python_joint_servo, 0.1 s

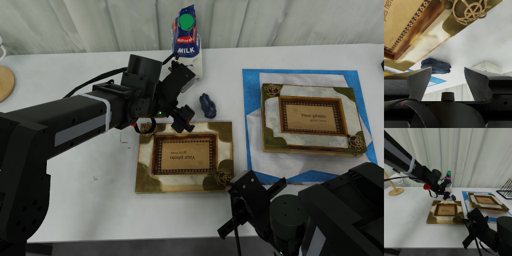R joints 24 132 24 79 -12 -7, 334 -71 46, 69 54 -48, -62 78 -1, 0. L joints -17 140 94 -10 14 24, 523 44 56, 43 -43 -79, 70 71 -1, 55. Camera 152 -5 702, 44 3 -90, 3 -100 -2
right.servo_j([0.410, 2.298, 0.411, 1.379, -0.215, -0.130])
right.gripper.move(0.000)
left.servo_j([-0.302, 2.443, 1.635, -0.168, 0.246, 0.413])
left.gripper.move(0.055)

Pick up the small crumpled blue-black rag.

left.servo_j([-0.365, 2.422, 1.598, -0.086, 0.098, 0.202])
left.gripper.move(0.070)
